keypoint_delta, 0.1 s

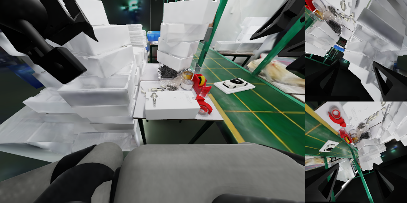R 304 55 259, -1 63 77, -89 -36 29, 89. L -190 57 256, 0 63 78, -86 40 -33, 89. Base. Camera 493, -1 71 70, 100 1 0

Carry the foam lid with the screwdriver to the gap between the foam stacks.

R500500500500500500500500500 L500500500500500500500500500 B509502501
